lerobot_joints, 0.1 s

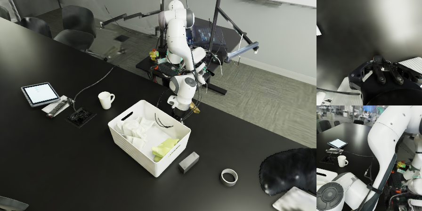R joints 29 53 8 -93 -35 146 92, 569 388 32, 20 -12 -97, 50 87 -1, 21. Camera 1337 848 1061, -57 -44 -69, -61 79 0
{"j1.pos": 29.0, "j2.pos": 52.5, "j3.pos": 8.1, "j4.pos": -93.0, "j5.pos": -35.4, "j6.pos": 146.3, "j7.pos": 91.9, "grip.pos": 24}

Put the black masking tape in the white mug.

{"j1.pos": 29.0, "j2.pos": 52.5, "j3.pos": 8.1, "j4.pos": -93.0, "j5.pos": -35.4, "j6.pos": 146.3, "j7.pos": 92.1, "grip.pos": 0}
